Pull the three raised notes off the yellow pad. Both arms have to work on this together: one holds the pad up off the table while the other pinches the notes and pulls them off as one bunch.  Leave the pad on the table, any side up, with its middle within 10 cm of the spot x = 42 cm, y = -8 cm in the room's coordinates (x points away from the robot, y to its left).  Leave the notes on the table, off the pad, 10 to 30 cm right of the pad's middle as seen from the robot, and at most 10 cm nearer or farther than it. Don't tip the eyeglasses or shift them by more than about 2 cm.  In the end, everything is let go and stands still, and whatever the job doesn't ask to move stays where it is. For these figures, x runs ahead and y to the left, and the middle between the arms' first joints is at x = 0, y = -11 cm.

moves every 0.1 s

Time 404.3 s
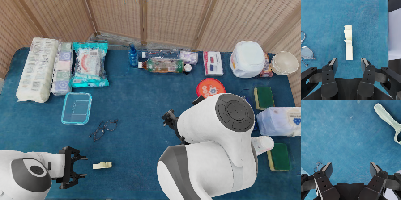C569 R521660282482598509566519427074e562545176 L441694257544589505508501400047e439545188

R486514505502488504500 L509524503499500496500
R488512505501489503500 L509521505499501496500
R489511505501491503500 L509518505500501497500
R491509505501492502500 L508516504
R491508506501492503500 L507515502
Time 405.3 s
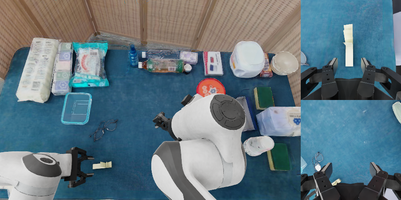C569 R515664283477597508578523442074e562545182 L445701257548587505509500400047e434545204

R496505505 L502507501
R497504504 L502506501
R497504504 L502506501
R498504503 L501505501
R498503503 L501504500
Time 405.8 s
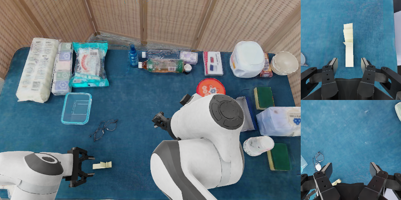C569 R515665284476597508579524443074e562544183 L445703258548588505508501400047e434545206

R499502502 L500502500
hold
hold
hold
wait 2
L503503501
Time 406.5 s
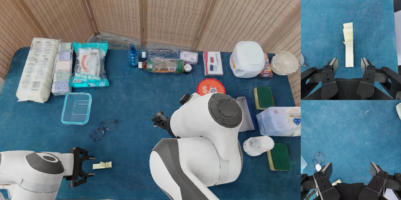C569 R514665284476597508579524443074e561544184 L445703258548587504508500400047e433546208

L506506501
L508508501
L509510500
L507509500
L504510501
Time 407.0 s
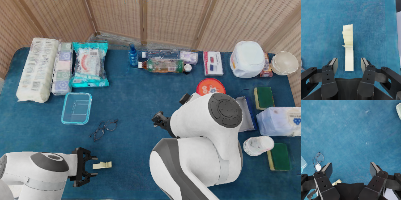C569 R514665284476597508579524443074e561544184 L448705258548588505508501400047e433547211

L503510501
L502511501
L502510501
L502507501
L501505501
